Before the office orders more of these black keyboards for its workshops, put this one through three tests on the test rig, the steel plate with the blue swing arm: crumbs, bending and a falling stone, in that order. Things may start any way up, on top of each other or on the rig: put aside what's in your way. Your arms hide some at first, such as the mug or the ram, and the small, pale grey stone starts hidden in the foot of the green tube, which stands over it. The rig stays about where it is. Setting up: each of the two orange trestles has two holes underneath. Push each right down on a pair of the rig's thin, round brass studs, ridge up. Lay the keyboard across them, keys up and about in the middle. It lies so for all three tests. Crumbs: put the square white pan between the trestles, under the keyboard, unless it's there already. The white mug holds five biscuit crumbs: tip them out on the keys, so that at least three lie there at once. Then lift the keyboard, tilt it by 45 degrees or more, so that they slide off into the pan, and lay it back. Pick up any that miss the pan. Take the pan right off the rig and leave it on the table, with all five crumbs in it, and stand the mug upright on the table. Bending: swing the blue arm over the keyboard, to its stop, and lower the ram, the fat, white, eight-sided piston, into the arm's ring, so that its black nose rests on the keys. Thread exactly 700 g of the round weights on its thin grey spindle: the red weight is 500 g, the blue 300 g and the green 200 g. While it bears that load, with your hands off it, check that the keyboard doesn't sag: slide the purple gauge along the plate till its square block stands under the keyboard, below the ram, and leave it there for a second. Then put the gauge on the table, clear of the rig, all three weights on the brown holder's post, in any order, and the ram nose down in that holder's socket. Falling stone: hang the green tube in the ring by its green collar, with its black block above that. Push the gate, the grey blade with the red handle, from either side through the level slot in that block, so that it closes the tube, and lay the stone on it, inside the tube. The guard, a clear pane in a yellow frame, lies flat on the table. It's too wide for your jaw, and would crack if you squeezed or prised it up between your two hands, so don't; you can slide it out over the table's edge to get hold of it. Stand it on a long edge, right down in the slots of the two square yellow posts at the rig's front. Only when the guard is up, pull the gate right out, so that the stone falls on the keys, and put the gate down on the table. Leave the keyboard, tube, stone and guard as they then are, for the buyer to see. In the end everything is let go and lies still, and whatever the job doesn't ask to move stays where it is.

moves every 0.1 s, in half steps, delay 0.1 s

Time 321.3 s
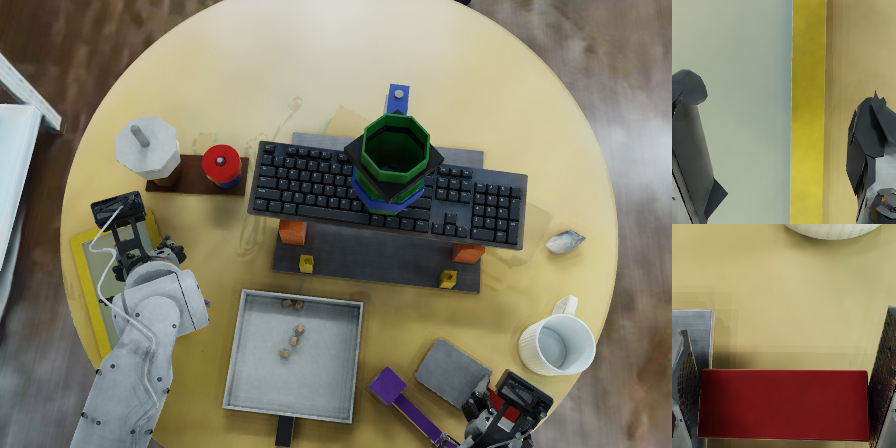C572 R570724254544560567584500445071e551659138 L424716309462576553590517540052e426671200

R503494508e482500504 Le517502492
R502494504
R503494506
R503494506
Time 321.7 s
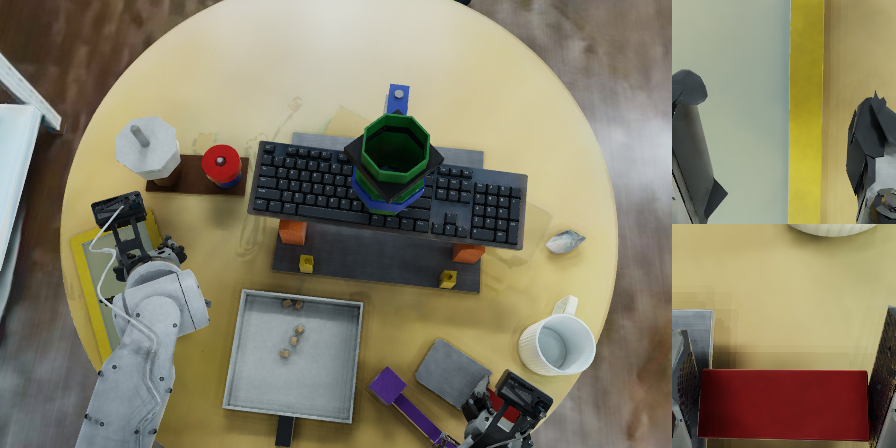C572 R570724254544560567583500445071e549659138 L424716309462576553590517540052e428671200

R503494506
R500496504
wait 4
R500504500
R500510500
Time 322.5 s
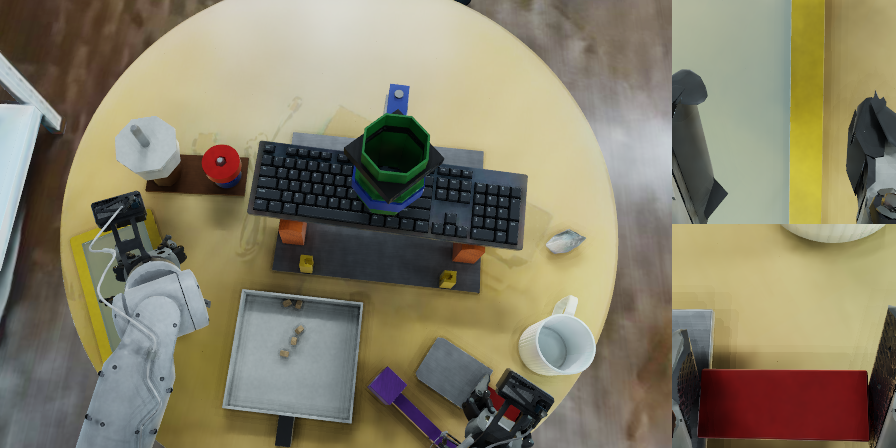C572 R571724255544560567583501445071e549659138 L424716309462576553590517540052e428672200

R500516500
R500516498
R500510498
R500506498e490500503
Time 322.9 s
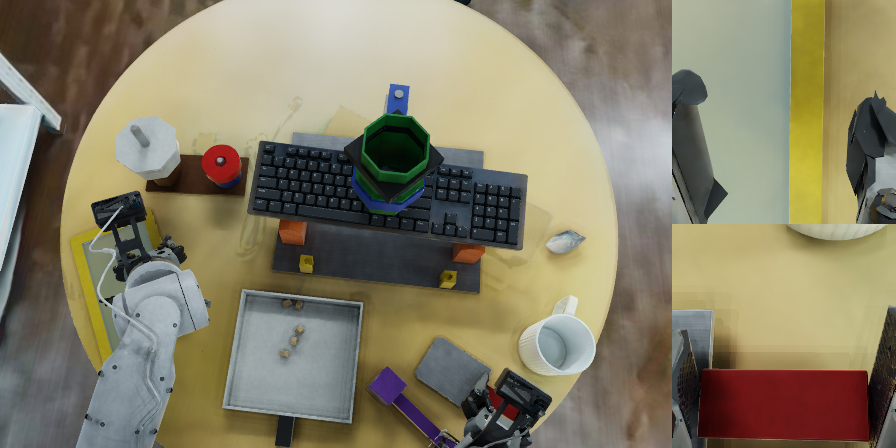C572 R571726255544560567583501445071e549660139 L424716309462576553590517540052e428672200

Re490500503
R502502498
R502504496
R500504496
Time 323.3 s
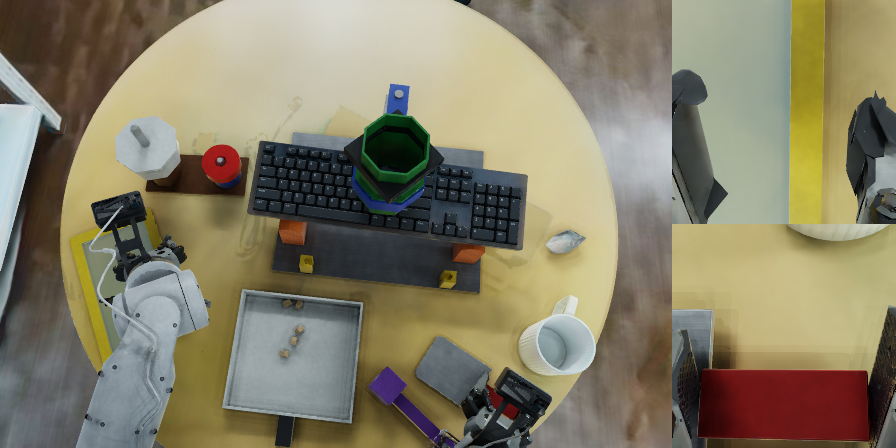C572 R571726255544560567583501445071e548660139 L424716309462576553590517540052e428672200

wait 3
R500502498498502500516
R500502498498502500516
R500502500498500500513
hold
